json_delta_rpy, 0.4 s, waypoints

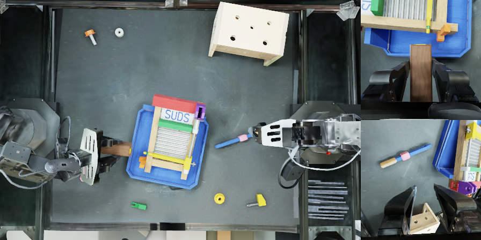R 5 -225 158, 1 38 -92, -8 92 38, 32. L -53 165 100, 20 -51 -84, -95 12 -30, 36. Camera -4 -1 859, 5 -2 -100, 1 -100 2

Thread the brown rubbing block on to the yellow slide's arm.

{"right": {"position": {"x": -0.2, "y": 0.0, "z": -0.1}, "rotation": {"roll": 0.0, "pitch": 0.0, "yaw": 0.1}, "grip": 0.52}, "left": {"position": {"x": -7.4, "y": -14.0, "z": -24.7}, "rotation": {"roll": -5.0, "pitch": -3.6, "yaw": -4.8}, "grip": 0.00}}
